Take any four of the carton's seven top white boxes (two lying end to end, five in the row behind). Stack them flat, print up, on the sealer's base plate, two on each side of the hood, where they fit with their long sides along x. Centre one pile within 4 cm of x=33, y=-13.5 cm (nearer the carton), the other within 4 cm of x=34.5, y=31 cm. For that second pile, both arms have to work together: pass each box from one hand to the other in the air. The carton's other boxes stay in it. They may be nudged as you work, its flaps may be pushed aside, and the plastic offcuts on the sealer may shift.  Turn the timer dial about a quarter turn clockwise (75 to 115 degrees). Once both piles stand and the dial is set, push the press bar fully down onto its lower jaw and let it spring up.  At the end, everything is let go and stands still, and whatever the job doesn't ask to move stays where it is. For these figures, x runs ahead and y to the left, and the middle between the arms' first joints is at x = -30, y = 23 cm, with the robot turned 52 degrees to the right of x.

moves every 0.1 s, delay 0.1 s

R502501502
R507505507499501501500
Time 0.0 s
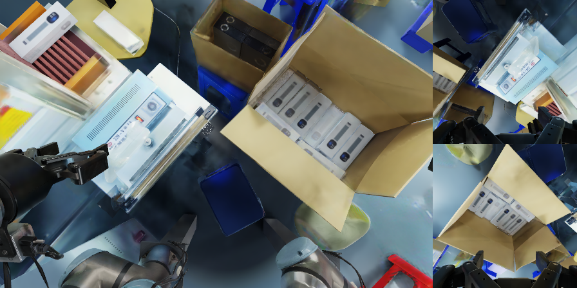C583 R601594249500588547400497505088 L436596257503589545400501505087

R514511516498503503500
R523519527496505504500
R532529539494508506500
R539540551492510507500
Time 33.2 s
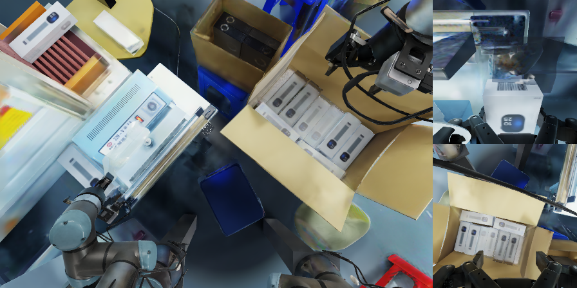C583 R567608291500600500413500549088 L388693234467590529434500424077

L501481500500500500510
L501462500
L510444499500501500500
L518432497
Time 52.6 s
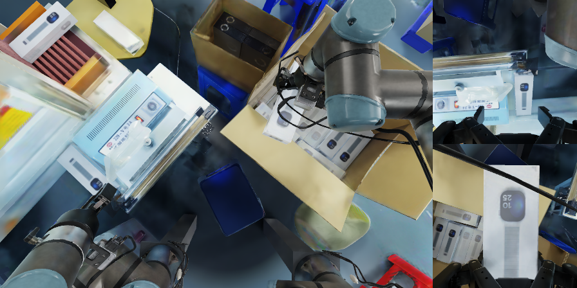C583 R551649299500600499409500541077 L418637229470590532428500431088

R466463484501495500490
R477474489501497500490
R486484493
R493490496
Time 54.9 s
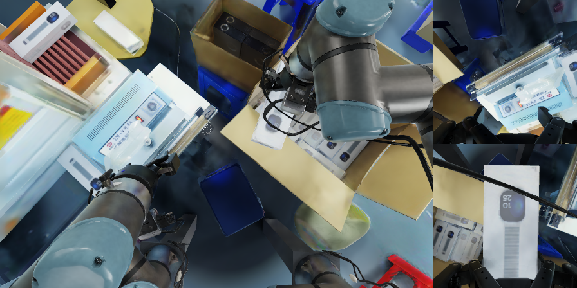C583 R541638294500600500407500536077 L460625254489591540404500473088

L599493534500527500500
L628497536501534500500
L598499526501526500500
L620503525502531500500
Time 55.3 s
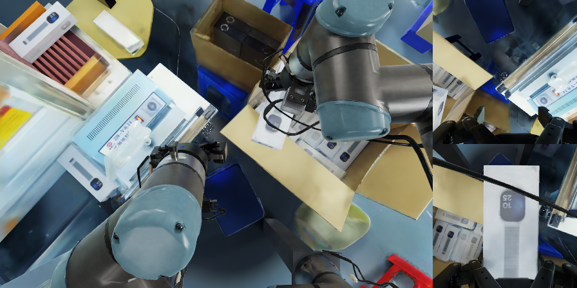C583 R541638294500600500407500536077 L487623264499591541400500498088

L629508521503533499500
L605507515502526499500
L601510511502525499500
L578509507502519500500
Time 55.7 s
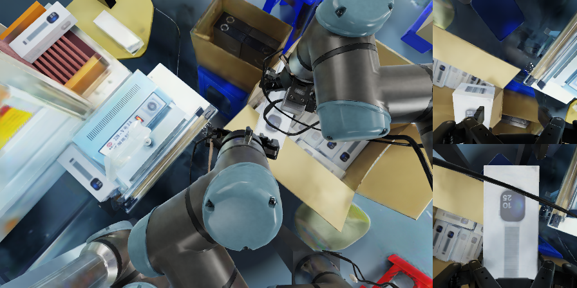C583 R541638294500600500407500536077 L515625269510590542403500523088

L555507504501514500500
L535504502501509500500
L519502501501505500500
L510501500
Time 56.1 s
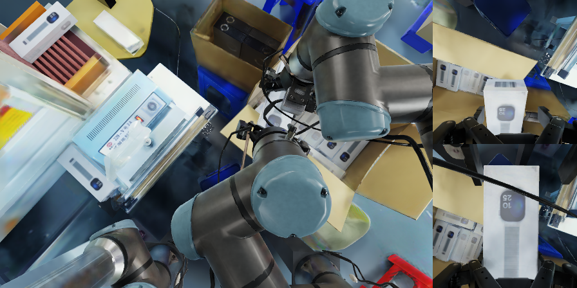C583 R541638294500600500407500537077 L530626270515590541406500535088

L505500500
L502500500
hold
hold
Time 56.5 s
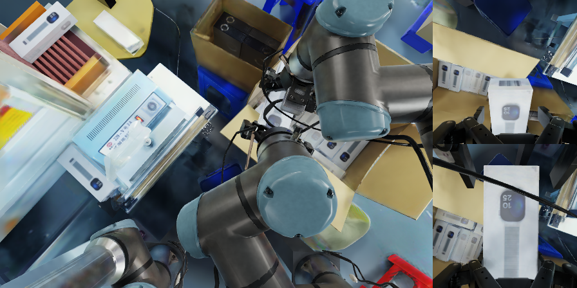C583 R541638294500600500407500537077 L531627270516590541407500537088

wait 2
L500503502
L501507504
L502509506
L502511506
L501509505
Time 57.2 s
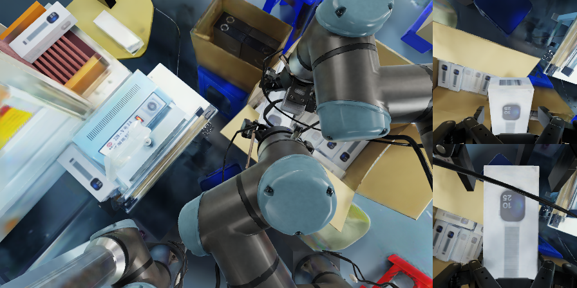C583 R541638294500600500407500537077 L532627271516590541407500537088

L501509504
L501509504
L501509504
L501509504
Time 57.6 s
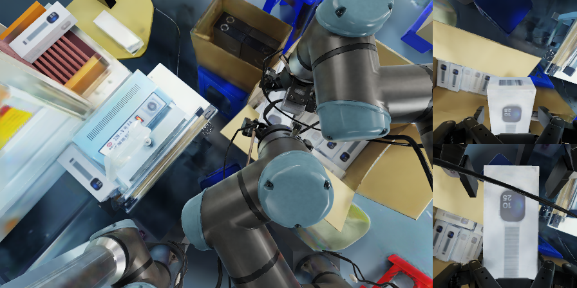C583 R541638294500600500407500537077 L532629272516590541407500537088

L501509504
L500508503
L500508503
L500507502
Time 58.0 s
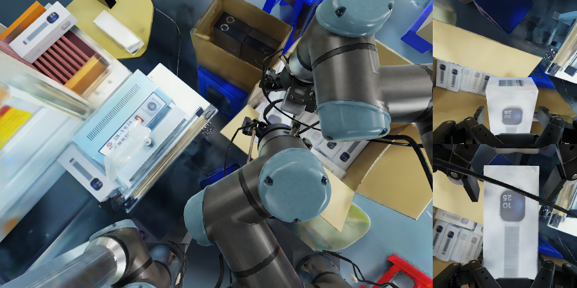C583 R541638294500600500407500537077 L533631273516590541407500537088

L500506502
L500505502
L500505502
L500505501
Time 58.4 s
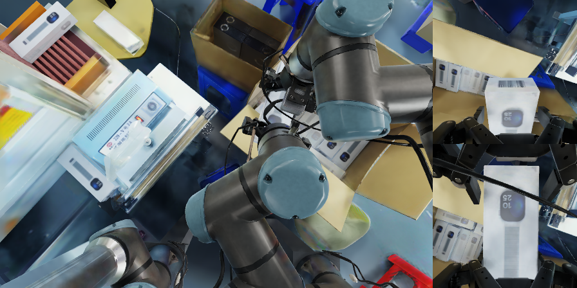C583 R541638294500600500407500537077 L533633274516590541407500537088

L500505501
L500505501
L500504502
L500504502
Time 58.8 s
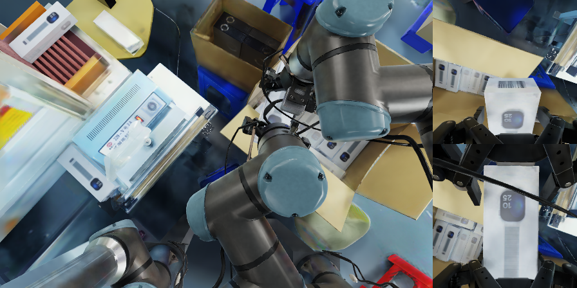C583 R541638294500600500407500537077 L533634274516590541407500537088

L500504502
L500505502
L500505501
L500504501
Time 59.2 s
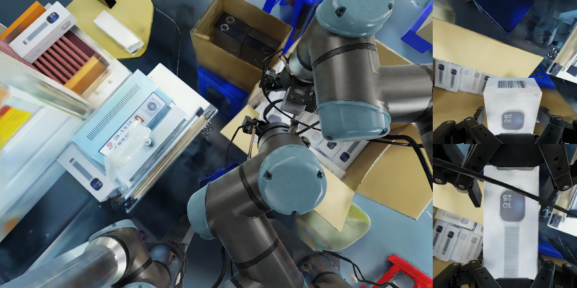C583 R541638294500600500407500537077 L533634274516590541407500537088

L500503501
L499502500
L499502500
L499502500499500500474
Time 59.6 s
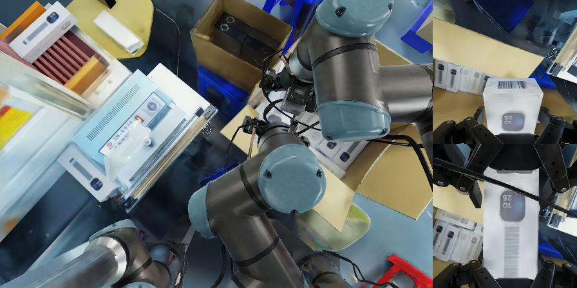C583 R541638294500600500407500537077 L533635275516590541407500537088

L499502500499500500474
L500501500500500500474
hold
L500500500500500500485
